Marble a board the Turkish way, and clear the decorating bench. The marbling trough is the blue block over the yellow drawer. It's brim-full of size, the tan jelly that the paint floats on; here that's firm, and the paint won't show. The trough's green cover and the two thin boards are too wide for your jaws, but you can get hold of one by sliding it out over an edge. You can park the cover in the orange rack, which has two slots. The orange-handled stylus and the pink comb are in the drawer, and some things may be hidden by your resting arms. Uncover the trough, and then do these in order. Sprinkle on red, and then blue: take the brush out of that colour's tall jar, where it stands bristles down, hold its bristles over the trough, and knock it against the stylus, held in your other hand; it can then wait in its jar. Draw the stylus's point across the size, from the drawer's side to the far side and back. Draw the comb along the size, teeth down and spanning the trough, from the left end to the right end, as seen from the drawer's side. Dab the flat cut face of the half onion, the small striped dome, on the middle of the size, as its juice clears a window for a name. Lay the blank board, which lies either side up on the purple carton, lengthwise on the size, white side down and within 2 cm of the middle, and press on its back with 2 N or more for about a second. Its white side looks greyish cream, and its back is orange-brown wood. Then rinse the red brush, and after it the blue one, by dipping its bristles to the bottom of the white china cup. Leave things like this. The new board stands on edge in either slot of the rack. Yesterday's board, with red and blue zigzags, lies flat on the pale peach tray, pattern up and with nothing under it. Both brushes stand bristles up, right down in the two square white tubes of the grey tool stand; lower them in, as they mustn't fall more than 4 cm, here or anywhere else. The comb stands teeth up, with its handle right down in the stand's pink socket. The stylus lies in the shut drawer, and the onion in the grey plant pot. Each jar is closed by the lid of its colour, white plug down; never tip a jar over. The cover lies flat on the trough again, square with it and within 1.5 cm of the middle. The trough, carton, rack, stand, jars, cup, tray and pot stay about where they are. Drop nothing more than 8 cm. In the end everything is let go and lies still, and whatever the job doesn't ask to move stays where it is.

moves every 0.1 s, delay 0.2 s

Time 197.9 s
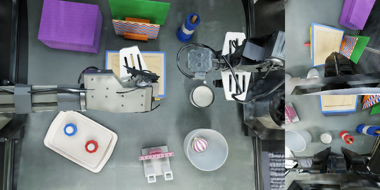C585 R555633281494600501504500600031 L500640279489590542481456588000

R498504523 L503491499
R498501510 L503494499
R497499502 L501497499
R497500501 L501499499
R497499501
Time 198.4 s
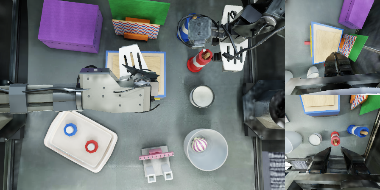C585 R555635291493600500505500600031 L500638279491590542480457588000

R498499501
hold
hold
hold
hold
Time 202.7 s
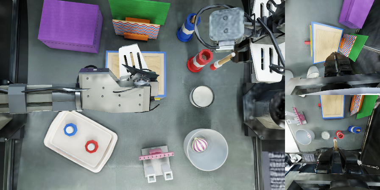C585 R555607278491600500504500600010 L501637279492590542480457588000

R501538466500496499491
R500529481
R499520491
R499509497
R499503499
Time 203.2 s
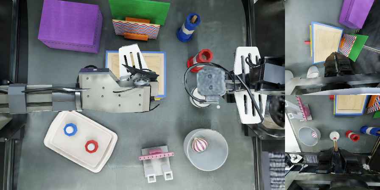C585 R555621262493600499499501600010 L501637279492590542480457588000

hold
R499498499
R499498499
R499498499
R499498499
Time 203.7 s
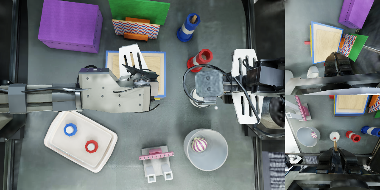C585 R555623262493600499499501600010 L501637279491590542480457588000

hold
hold
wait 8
R500507500
R500514500
R500527499500500501491
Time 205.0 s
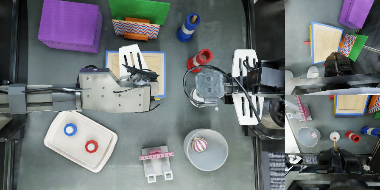C585 R555623262492600499498501600010 L501637279491590542480457588000

R501538500500500501491
R501543500
R502543499499500501491
R503536499
R503529499
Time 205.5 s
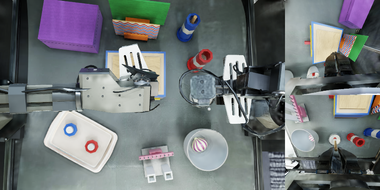C585 R553634262489599500499500600010 L501637279491590542480457588000

R503521501
R504517501
R504512501
R504508500
R504506500
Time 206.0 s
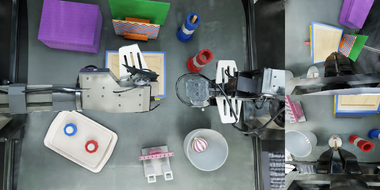C585 R553643261487599499499501600010 L501637279491590542480457588000

R504506501
R504506501
R504506501
R504504501
R503504501
R503504501
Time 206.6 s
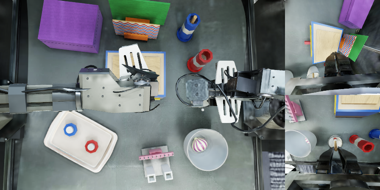C585 R553643261487599499498501600010 L501637279491590542480457588000

R503504500
R503503501
R502503501
R503504500
R503504500
R503503501
R502503500
R502503501
R502503501
R502503500
R502503501
R502503501
R502503500
R502503501
R502503501
R502503500
R501496501500500500492 L497490496501499497514
R498489501501500501492 L492482494502498495507
R499475501 L486463488505495490507
R498459502 L482450483508494485500
R498450502 L482444479510492481508
R499448502500500502492 L483443477511491479506
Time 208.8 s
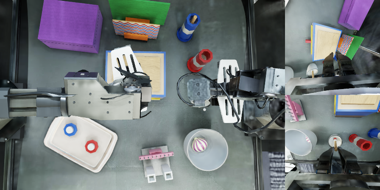C585 R554640261488599499498501600010 L498630277496589545473455585008

R491457504493498507492 L490450475513490476512
R484467508485498511492 L494456475514489475509
R476477513478498516492 L505472474515489474513
R470482514474497519492 L514482476515489474509
R467486513471497521492 L525500477516489474508
